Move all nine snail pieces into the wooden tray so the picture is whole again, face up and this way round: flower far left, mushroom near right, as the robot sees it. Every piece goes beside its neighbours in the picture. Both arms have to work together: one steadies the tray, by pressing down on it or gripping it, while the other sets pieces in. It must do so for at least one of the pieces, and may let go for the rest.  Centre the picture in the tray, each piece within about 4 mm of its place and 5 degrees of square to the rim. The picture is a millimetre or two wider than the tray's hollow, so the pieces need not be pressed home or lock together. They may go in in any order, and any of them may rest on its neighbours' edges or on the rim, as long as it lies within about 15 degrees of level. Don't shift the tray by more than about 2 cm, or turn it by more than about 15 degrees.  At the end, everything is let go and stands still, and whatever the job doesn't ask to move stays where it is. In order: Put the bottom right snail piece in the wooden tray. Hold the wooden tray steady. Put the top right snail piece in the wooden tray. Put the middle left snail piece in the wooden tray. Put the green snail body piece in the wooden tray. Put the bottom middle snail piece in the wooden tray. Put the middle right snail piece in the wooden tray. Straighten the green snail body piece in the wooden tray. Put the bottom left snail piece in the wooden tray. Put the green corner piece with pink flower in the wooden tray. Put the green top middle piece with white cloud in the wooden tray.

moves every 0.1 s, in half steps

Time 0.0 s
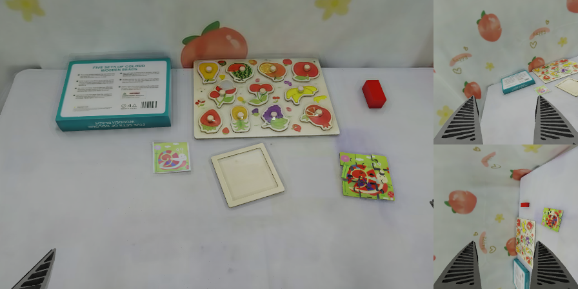C557 R569579301492537592502593463118e549580150 L447589278494534594595531494119e474557115

R502508504500496492460 L506504504500502500460
R504514506501494484460 L511508511498504498460
R501520510499490478460e575522490 L517514515498508498460e444526507
R503524512500488474469e593526491 L517514519498508500460e427528508
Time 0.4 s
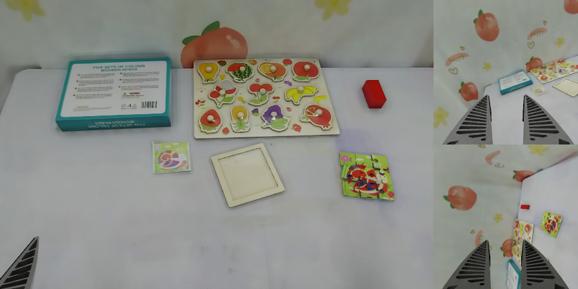C557 R570582302492538592514592463059e556583150 L449591280498535594595530491056e470560117

R505524512500490474478 L521516517496508500460
R505524512498490474495 L521514519498508498460
R503524512498488474500e557518515 L521514519498508498473
R505524512498488474500e557514513 L519514519498508498491e459526520
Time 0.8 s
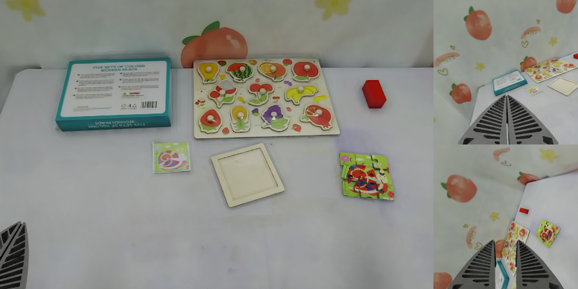C557 R572587304492541591532587463043e568586151 L453594284503536593595528486000e462566120

R505524510498488474500 L517514519498508498500e455526521
R505524510496486474500 L519516519496508498500
R505524510496488474500 L519514517496508498500
R501522512496488474500 L519514519498508498500
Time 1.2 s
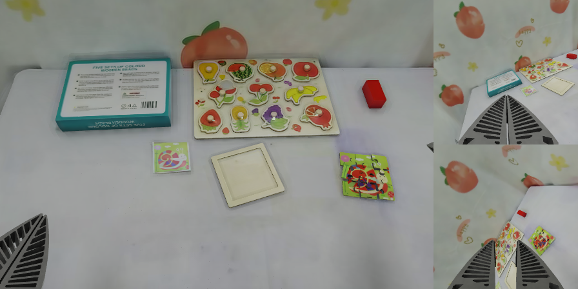C557 R573591306492545589550579465043e577588155 L457597287509538592594527480000e456571124

R503526510496486474500 L517516519498508498500
R505524510495486476500 L517514517498508498500
R505524510495486476500 L517514519498506498500
R503522510493486476500 L519514519498508498500
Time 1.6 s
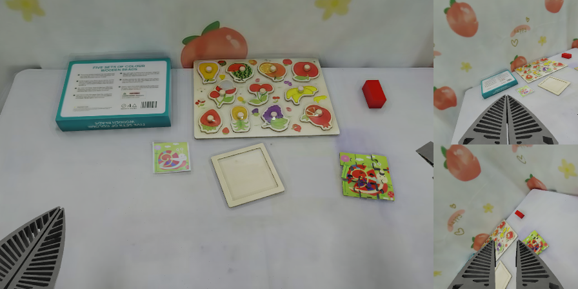C557 R574596308492549587566568468043e586590160 L460600291514539591593525475000e453575129

R505522510493488476500 L521514517498508498500
R505520512495486476500 L517514519498508498500
R505522510496484474500e556496531 L521516519496508498500
R507522510493486476500e556494533 L519514519496508498500
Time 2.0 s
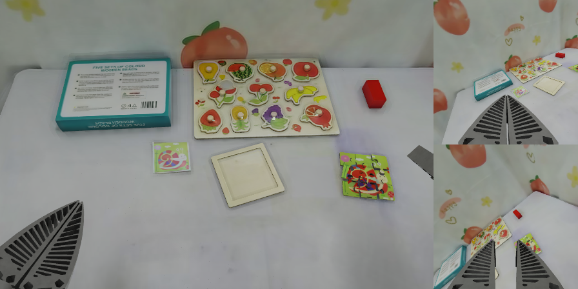C557 R575600310493553584579555472043e595590166 L464603294519541589592524469000e450579134

R505522510493486476500 L519512519498508498500
R505522510493484476500 L519514519498508498500
R504522508493484478500 L517514517498506498500
R506520508493484478500 L517514517498506498500
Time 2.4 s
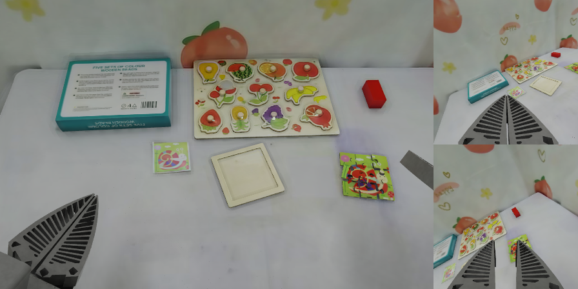C557 R576604311493558581589540479043e604588173 L467605297524542588591522465000e448582139

R507520510491484477500e560478544 L523514517496508498500
R507520510491484477500e564474542 L523514517496508498500
R507520510493484478500 L521512519498508498500
R506522508493482478500 L521514519498510498500
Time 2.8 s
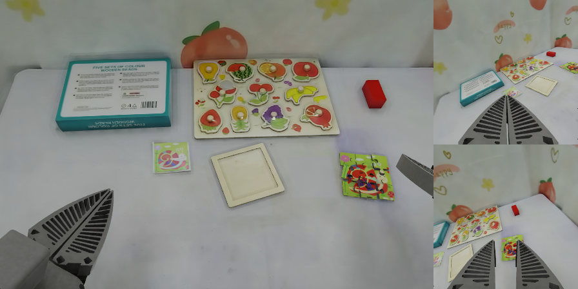C557 R577607313493563578595528486043e613585180 L471608300528543586590521460000e445585144

R504520506491484477500e566454542 L521514517498508498500
R504518508491482479500e571446546 L519512519498508498500e496514530
R513518511491482477500e553452549 L523514519498508496500
R508520508491482479500 L517514519498506498500
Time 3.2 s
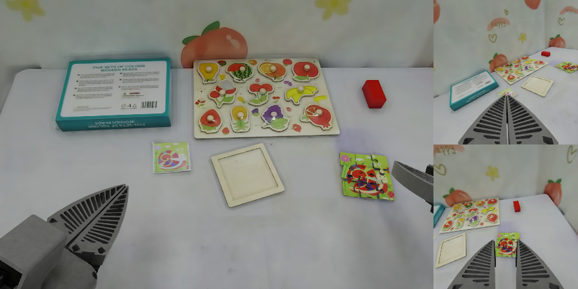C557 R578612314493569572599511498043e626575189 L475612304534544583587518455000e444588150

R507516510493482480500 L519512519498508498500
R505516510491480479500e545442549 L521512519498510498500
R506516508491482481500e547432551 L519512519498508498500
R513510515493482480500 L519512519498508498500
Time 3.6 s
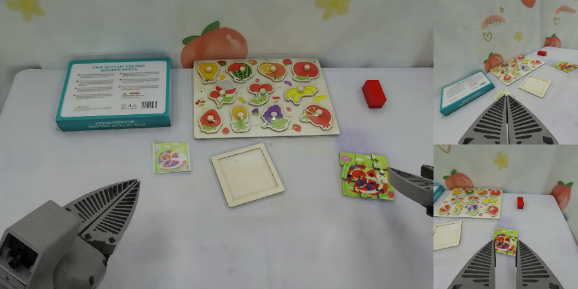C557 R578616315494574566599499511043e633566199 L478614307539545580585516450000e442589156

R509512513493482482500 L525512517498508498500
R509510513493482482500 L523510517498508498500
R507510512491480481500e509468551 L521510517498508498500
R507508514491480481500e503474552 L521512519498508498500
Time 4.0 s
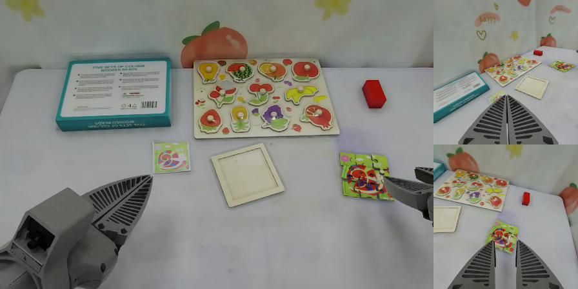C557 R579621316495580560596488525043e636560207 L482617310543546578583515446000e440591162

R509500519493482484500 L523512517498508498500
R507500518493480486500 L523510519498510498500
R505504516491478485500 L523510519498510498500
R507506516493480486500 L521510519498508498500
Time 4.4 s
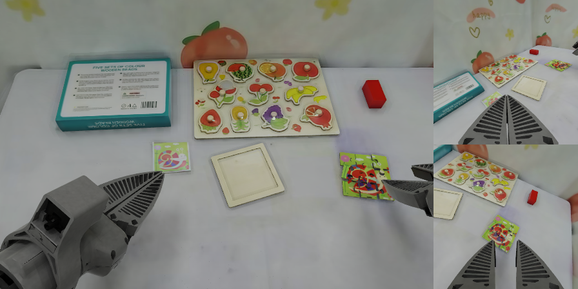C557 R580624317495584554589480540043e634558217 L486620314548547574580512441000e438592168

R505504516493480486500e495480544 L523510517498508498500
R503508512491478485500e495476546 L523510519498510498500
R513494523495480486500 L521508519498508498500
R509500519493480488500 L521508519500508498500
